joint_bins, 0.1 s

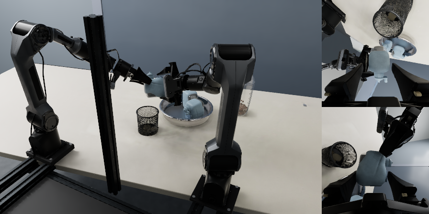R joints 22 93 -43 -73 -48 -30, 308 -18 187, 31 87 -38, 38 26 89, 82. L joints -8 91 -48 -78 51 -99, 286 37 206, 20 -84 -50, 76 46 -47, 80. Camera -594 -331 649, 82 28 -50, 33 -94 0

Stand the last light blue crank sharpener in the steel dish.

128 128 128 128 128 128 108 126 130 128 125 126 130 205
